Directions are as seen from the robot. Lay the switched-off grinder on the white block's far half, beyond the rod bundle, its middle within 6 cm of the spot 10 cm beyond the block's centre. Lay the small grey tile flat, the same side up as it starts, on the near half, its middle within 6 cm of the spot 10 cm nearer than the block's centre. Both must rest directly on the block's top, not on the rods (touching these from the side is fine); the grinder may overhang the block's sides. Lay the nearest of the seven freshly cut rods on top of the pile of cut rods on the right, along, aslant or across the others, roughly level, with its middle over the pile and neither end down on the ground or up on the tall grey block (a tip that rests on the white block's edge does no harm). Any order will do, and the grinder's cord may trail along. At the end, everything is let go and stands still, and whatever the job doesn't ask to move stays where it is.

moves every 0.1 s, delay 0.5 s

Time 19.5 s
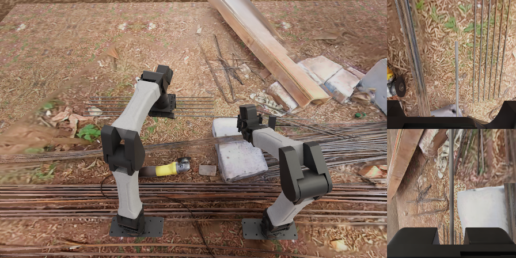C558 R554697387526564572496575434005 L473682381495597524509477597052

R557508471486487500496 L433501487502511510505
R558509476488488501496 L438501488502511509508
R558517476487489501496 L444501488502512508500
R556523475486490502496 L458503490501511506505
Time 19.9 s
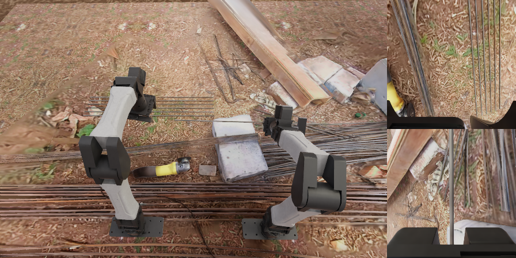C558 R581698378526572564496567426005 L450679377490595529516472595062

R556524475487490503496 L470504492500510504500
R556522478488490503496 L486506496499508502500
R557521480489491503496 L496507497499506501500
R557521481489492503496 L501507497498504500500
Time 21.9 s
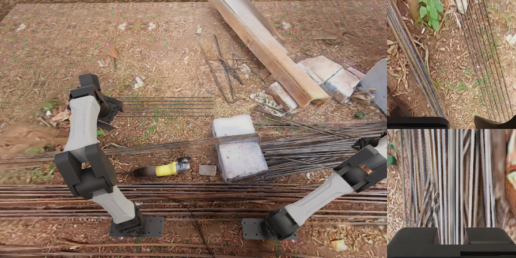C558 R683720358526588539505539408005 L417677371482591537534471589073

R487523498498497505496
R487519498498497505496
R486517498498497505496
R485517498498497506496
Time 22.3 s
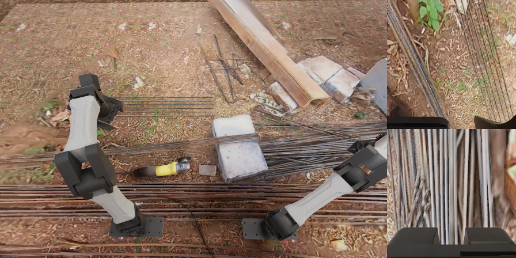C558 R683725358525589539505539408005 L417677371482591537534471589073

R485518498497497506496
R486516497497497506496
R488512496498498505496
R491506497498499503496
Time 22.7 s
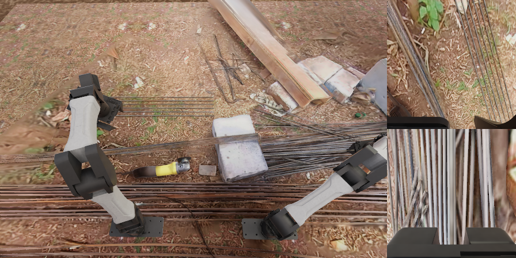C558 R683727358526588539505539408005 L417677371482591537534471589073

R492505497498499503496
R492505497498500503496
R492505497498500503496
R492503497498500503516
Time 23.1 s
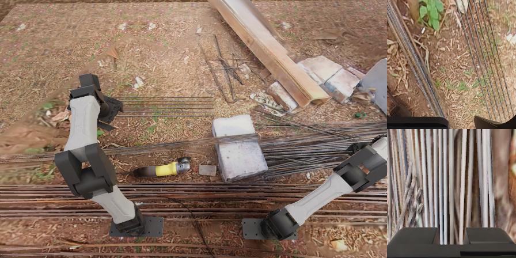C558 R682730358523589539506539408005 L417677371482591536534471589073

R492502497498500503516
R492502497498500503515
R492505492495501503500
R490493487495501503500
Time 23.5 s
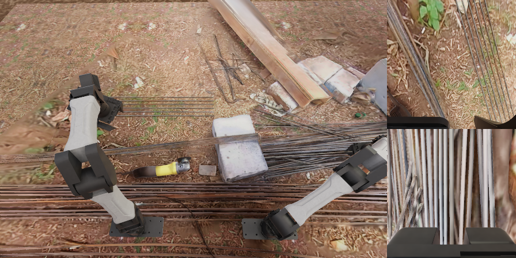C558 R682730358523589540506539408005 L417677371482591536534471589073

R487481483495501503500
R473464478494497502500
R466448478494493499500
R455439486495485494507
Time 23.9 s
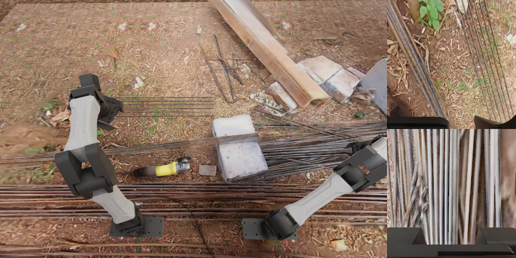C558 R682730359523588542507542409020 L417677371482591536534471589073

R450435497497478488507
R441442503496473486509
R436453503495471486500
R437461500494471487507
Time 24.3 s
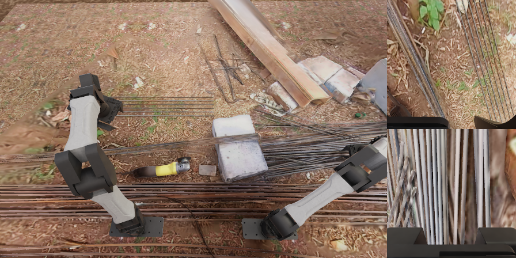C558 R673729353514592537506536407020 L417677371482591536534471590073

R439465497493472487500
R442466496494472487508
R441467497495471487505
R444471497498466486507
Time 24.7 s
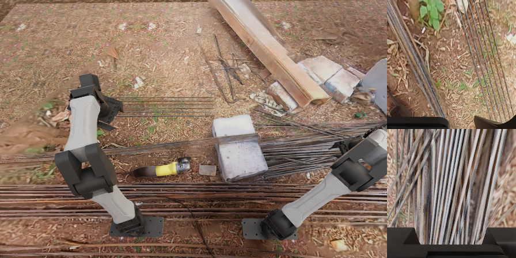C558 R650715351506594534527531409030 L417677371482591536534471590073

R447474498501462485500
R450478498503459485506
R451480500504458485500
R451481502505457485506
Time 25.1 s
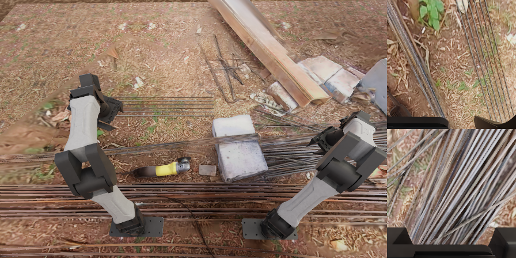C558 R623707350499596528557523422039 L417677371482591536534471590073

R450482504506456486500
R450484503507456486507
R450485503507457487500
R449486502507457488506
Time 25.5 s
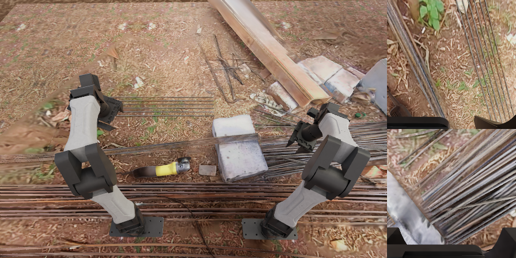C558 R600703348494597524586518452046 L417677371482591536534471590073

R448487502508458490500
R447488501508458493507
R446489499508458495505
R444490499509457497507
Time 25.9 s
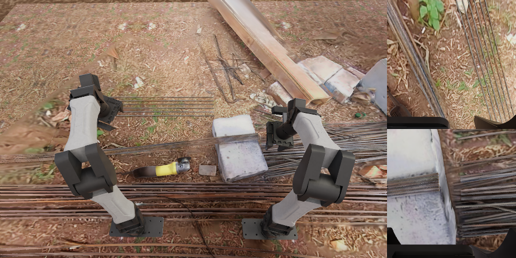C558 R577701346488597521599512500053 L417677371482591536534471590073

R441491499509457499500
R438492498508457501506
R436493499507457502500
R439498502507457502507
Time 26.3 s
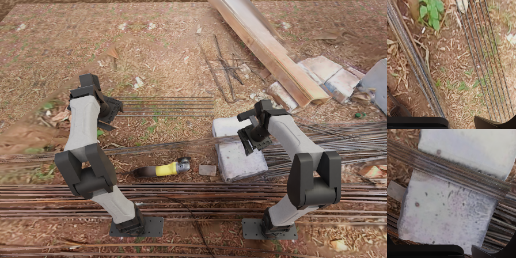C558 R556700343484598515588507547061 L417677371482591536534471590073

R442503505507456503500
R454522508507466503500
R463539511507476504500
R477550515508488504500
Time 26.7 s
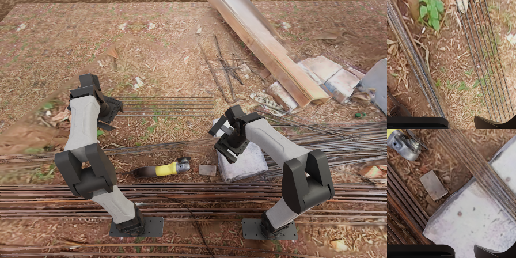C558 R536701337479597507555506583068 L417677371482591536534471590073

R488555518509495504500
R490541523510499505500
R488527528512500507500
R484510531513500507500
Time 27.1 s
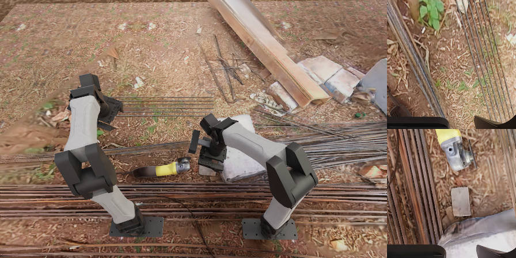C558 R520707332477597495515509598074 L417677371482591536534471590073

R486500529512500507500
R488496526510501506500
R491495522508501504500
R493495519507501504500
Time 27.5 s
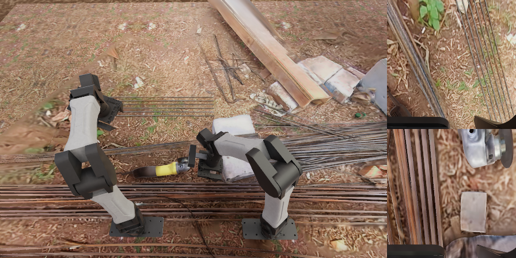C558 R520725328480597490508512599074 L417677371482591536534471590073

R493495519507502503500
R494495517506502503500
R495495513505501502500
R497496510504501501500
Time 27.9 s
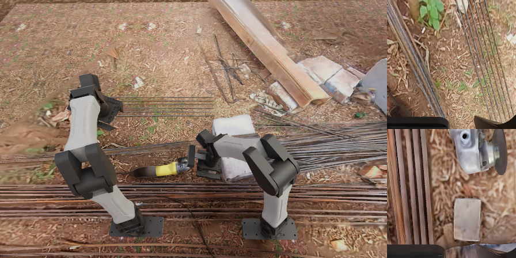C558 R518727331477597494506508599074 L417677371482591536534471590073

R498496507
R500497504
R501498502
hold
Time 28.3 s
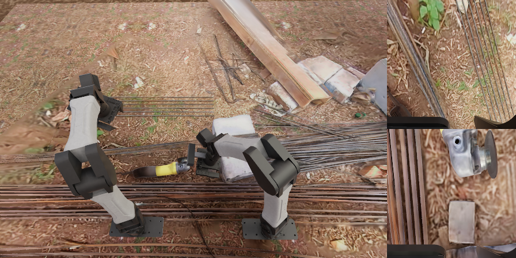C558 R517727334474597497507505600074 L417677371482591536534471590073

hold
hold
hold
R498507502
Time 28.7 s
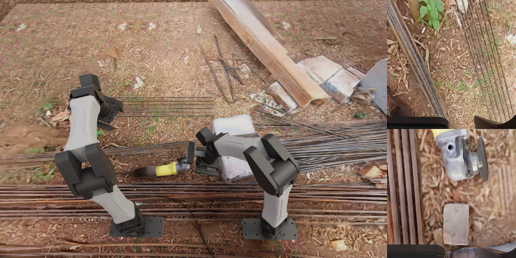C558 R516727336473596500507502600074 L417677371482591536534471590073

R496516505499502500500
R494526506
R492534505
R493532501
R493527501
R493521501
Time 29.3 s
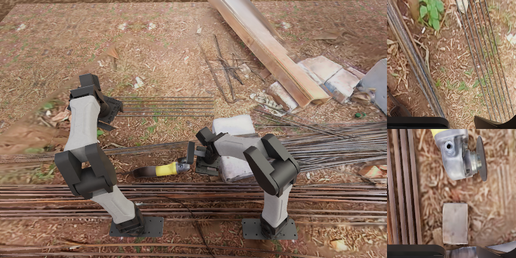C558 R516727336474597500507501600074 L417677371482591536534471590073

R493519500
R495515498
R497511496
R498508496
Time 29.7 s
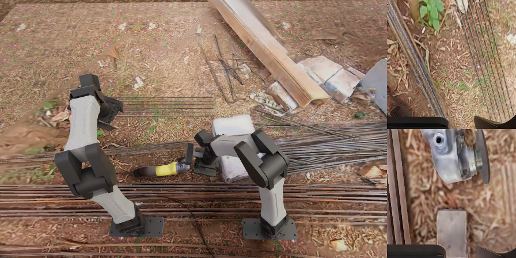C558 R515735338475597500509503600074 L417677371482591536534471590073

R498507495
R499507494
R499507494
R500507494
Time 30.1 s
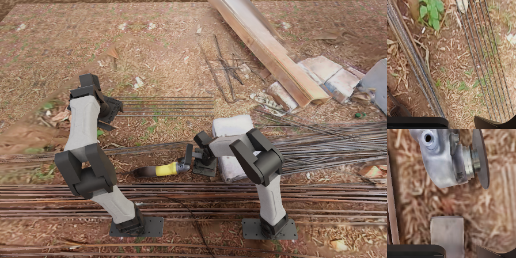C558 R513739339474596501510502600074 L417677371482591536534471590073

R501505495
R501503497
R501502497
R501502497
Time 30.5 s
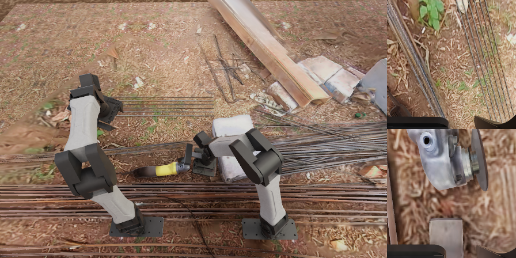C558 R513739339473596502510501600074 L417677371482591536534471590073

R501502497
R501502498
R501502497
R501502497
R501502497
R501502497499500500460
R501502497499500500460
R502501495498500500460
R502501495498500500460
R502501495498500500460
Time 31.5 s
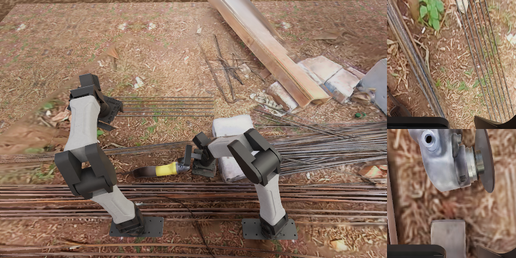C558 R513740339474597501510501600074 L417677371482591536534471590073

R502501496498500500460
R501489496
R500477495
R498456496
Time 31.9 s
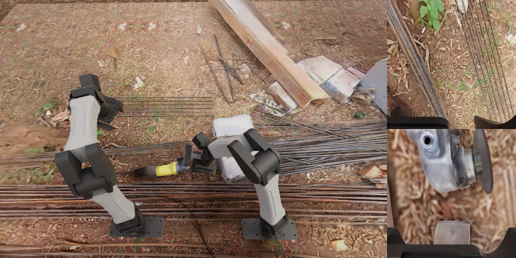C558 R512741339474596502510500600046 L417677371482591536534471590073

R495435497
R490417503
R488409507503500503490
R511421502
R536437495499498500490
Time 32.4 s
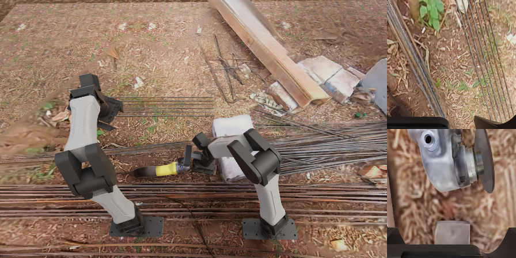C558 R513740338475597501510502600046 L417677371482591536534471590073

R561462489496497498490
R574479491496496498490
R577490490497494499490
R572492491499492500490
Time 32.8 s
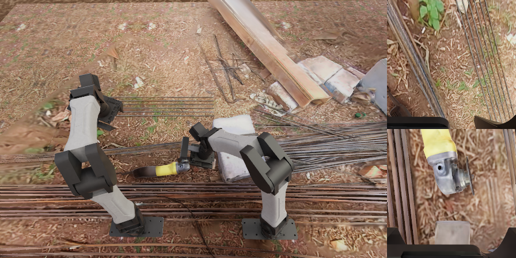C558 R509720340473596502509500600046 L417677371482591536534471590073

R560491496501490502490
R551490500503490503490
R532499501504490503490
R519509499503492503490
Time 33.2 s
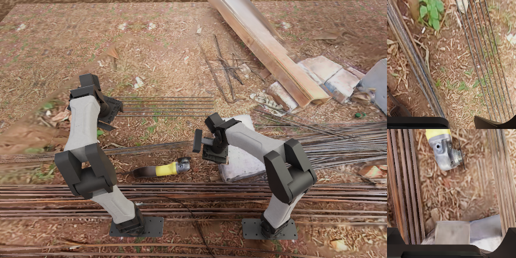C558 R527710340475597501511502599046 L417677371482591536534471590073

R506511500503493503490
R500509505504495503490
R498508510505497503490
R498508509505498503490
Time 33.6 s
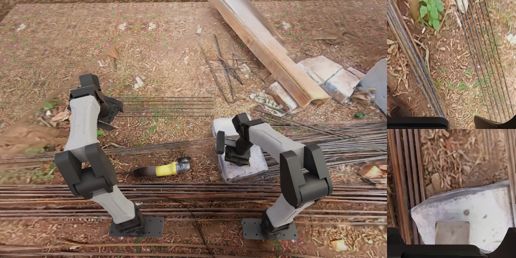C558 R548712338476597497509505599046 L417677371482591536534471590073

R498504507504499503490
R498500507503499503490
R498499507503499503490
R498499507503499503490
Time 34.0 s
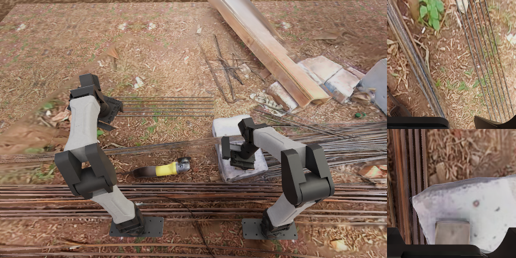C558 R551717336476597495504506600046 L417677371482591536534471590073

R498499507503499503490
R498499507503499503490
R498499507503499503490
R498500507503499503490
R498499506503499503520
R498499506503499503520
R498500506503499503519
R499500510505499502500
R499500513506499502500
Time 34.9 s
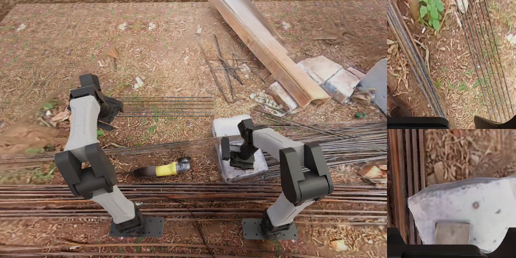C558 R551718336475597495503505600046 L417677371482591536534471590073

R499500512506499502500
R499500512506499502500
R498489512506499502500
R497477512506499502500
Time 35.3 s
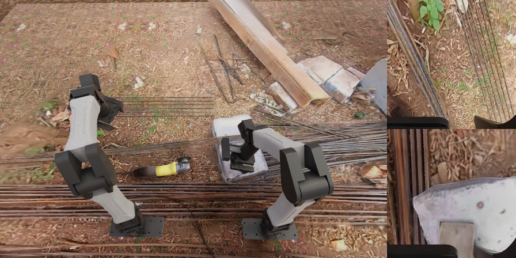C558 R551718334475597493503508600064 L417677371482591536534471590073

R485461512506498503500
R474445512506498503500
R452451508505497503500
R436465501503497503500
R429484493499499503500
R430493492497501502500
R430496497498502502506
R427494503500502504506
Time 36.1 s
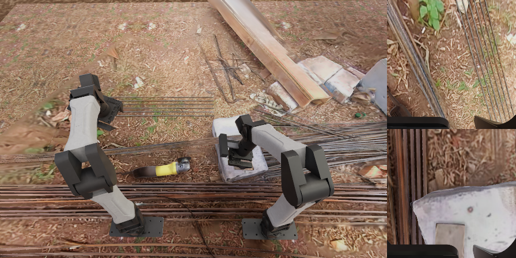C558 R546710338474597497500503600064 L417677371482591536534471590073

R425492506502502505505
R424492507503502505500
R425495505502501504500
R425498505502501504500
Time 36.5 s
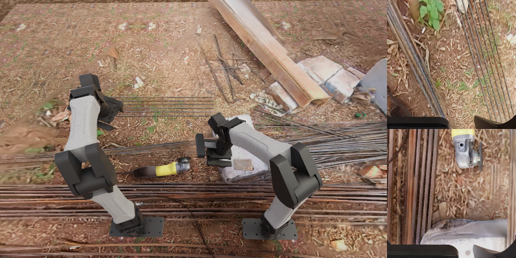C558 R523707336473596494492504600065 L417677371482591536534471590073

R430508504502501503500
R436517503
R449525503
R458529504501503501500
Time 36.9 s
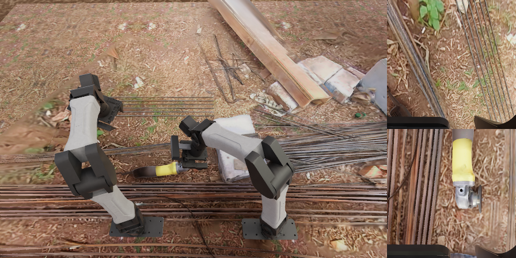C558 R498708336471595493488504599071 L417677371482591536534471590073

R471522506502503501500
R478514508503503502500
R485501510503503503500
R489492510503502504500
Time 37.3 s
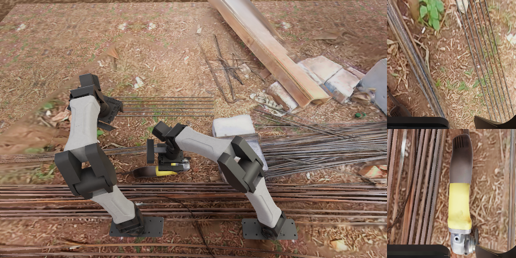C558 R474715335469595492485504599071 L417677371482591536534471590073

R491489510503501504500
R493489509503501503500
R494489508503501503500
R495489508503501502500
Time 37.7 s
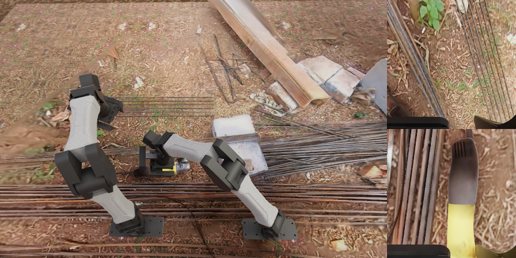C558 R466726334471595491487505599071 L417677371482591536534471590073

R496490507502501502500
R498492505
R500496502
R502498499
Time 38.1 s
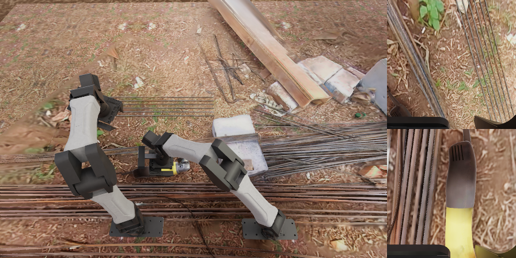C558 R465726334470595492487504599071 L417678371482591536534471590073

R502498499
R502498499
R502498499
R501498499
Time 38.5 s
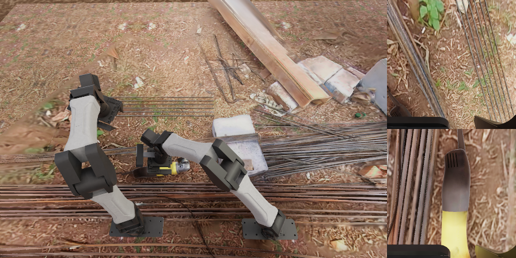C558 R463724336468595494487502599071 L417678371482591536534471590073

R501498499
R501498499
hold
hold
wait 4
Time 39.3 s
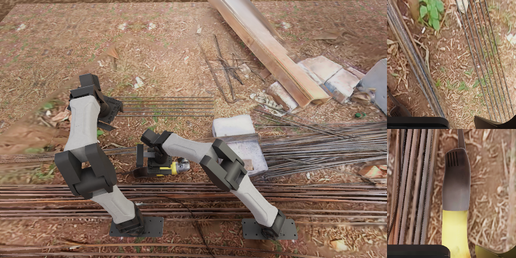C558 R463724336469595494488503599071 L417678371482591536534471590073

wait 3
R496507502
R493516504501499500500
R489526504
R486536504
R487543503
R490544499
R491538498
R490531499
R491524501
R493520501
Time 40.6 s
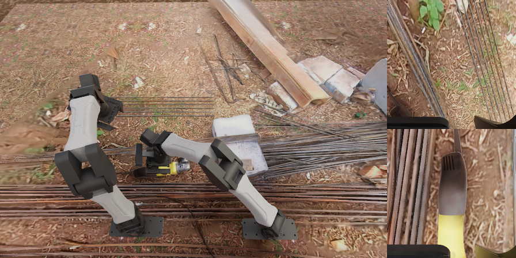C558 R461726337467594495488501599071 L417678371482591536534471590073

R495519500
R496519499
R497519499
R499517498
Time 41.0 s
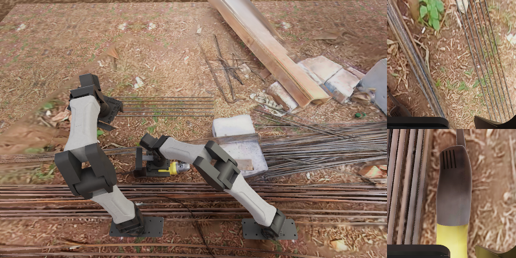C558 R460733336469595494487502599071 L417678371482591536534471590073

R500511498
R499503500
R498498501
R498498502
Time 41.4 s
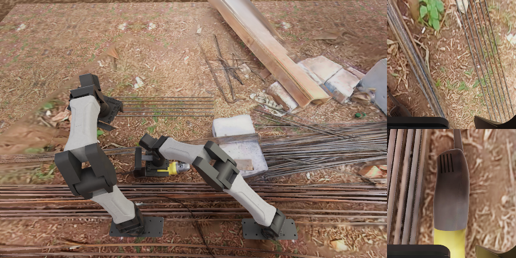C558 R459735337467594495488501599071 L417678371482591536534471590073

hold
hold
hold
hold
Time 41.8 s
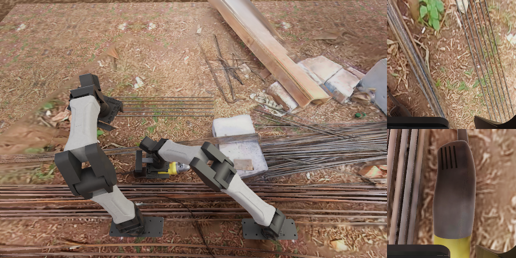C558 R459739336469595494487502599071 L417678371482591536534471590073

hold
R501499500499500500460
R501499500499500500460
R501500500499500500460
R501500500500500500460
R500500500500499500460
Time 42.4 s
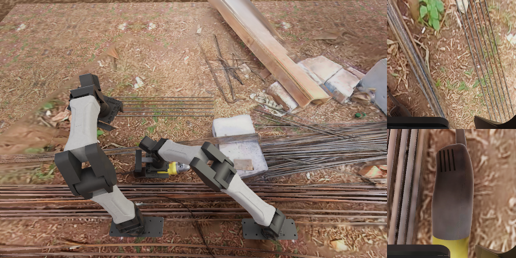C558 R458738337468595494487502599071 L417678371482591536534471590073

R500500500500499500460
R501488501
R502476501
R503456500
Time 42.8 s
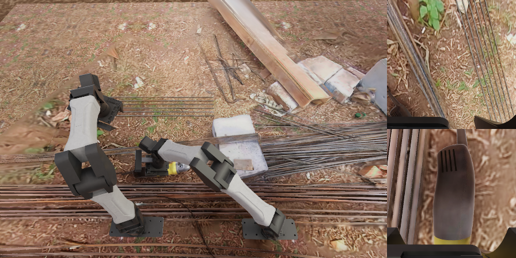C558 R458738336469595494487502599046 L417678371482591536534471590073

R505436500
R505413501
R501392505502500504490
R495375512505500508490
R493364516507500512490
R508366523509500513490
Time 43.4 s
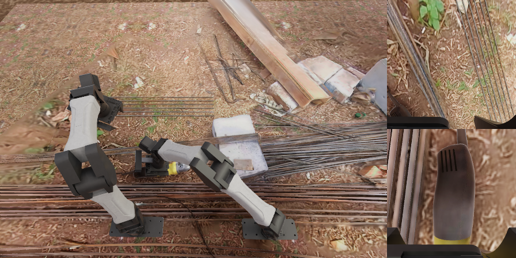C558 R460738335471595493487504599046 L417678371482591536534471590073

R526375525508500512490
R550398529507501509490
R564413533507501508490
R568424537509501509490
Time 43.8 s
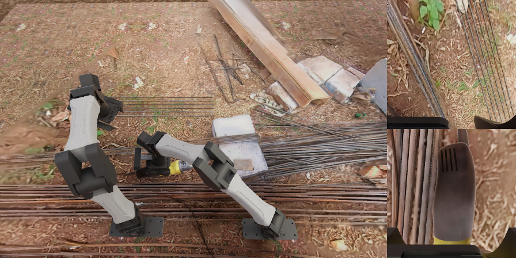C558 R463726334479597487488511599046 L417678371482591536534471590073

R565430539511500511490
R557434539512498512490
R550436538514497513490
R547437538514496514490
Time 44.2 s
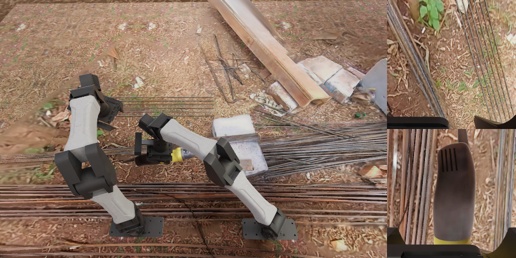C558 R470710342477597488488509599046 L417678371482591536534471590073

R547438537514496514490
R548438536514495513490
R552438537515496511490
R554438537515496510490
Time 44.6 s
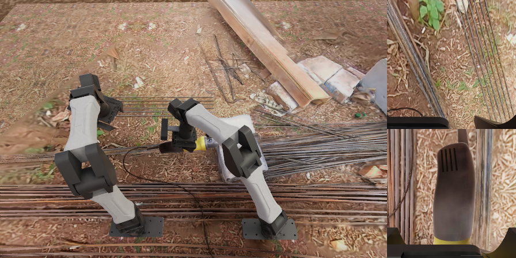C558 R495707355479597488495511599046 L417678371482591536534471590073

R555439536515496509490
R553439537515496508490
R551441540515496507490
R545448540515496507490
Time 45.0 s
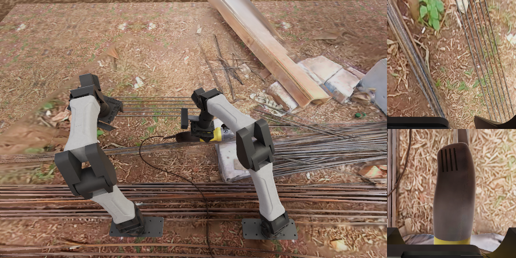C558 R513707367474596490495509599046 L417678371482591536534471590073

R541457537513495506490
R527470526509495505490
R516478518506495505490
R504480510506495505490
